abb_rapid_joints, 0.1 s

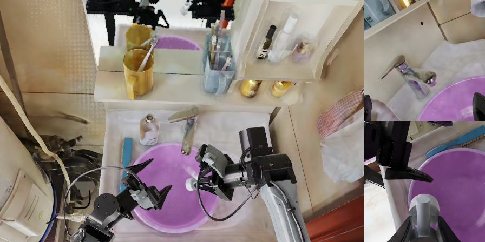R joints 8 85 88 -77 -43 -51, 272 -97 260, 10 70 -71, 92 -34 -20, 23. L joints -29 82 23 59 19 30, 315 11 195, 67 -75 -1, -65 -58 -49, 92. Camera -8 28 1058, 50 -9 -86, -3 -100 9
T_ROB_R: MoveAbsJ [7.9,84.6,87.6,-77.2,-42.8,-50.7], vmax, fine, tool0;
T_ROB_R: g_MoveTo 22.6;
T_ROB_L: MoveAbsJ [-29.0,81.8,22.6,58.7,19.2,29.6], vmax, fine, tool0;
T_ROB_L: g_MoveTo 91.6;

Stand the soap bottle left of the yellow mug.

T_ROB_R: MoveAbsJ [11.2,87.4,98.6,-85.5,-28.7,-80.0], vmax, fine, tool0;
T_ROB_R: g_MoveTo 8.7;
T_ROB_L: MoveAbsJ [-36.8,90.9,22.4,66.2,-11.1,13.0], vmax, fine, tool0;
T_ROB_L: g_MoveTo 92.0;
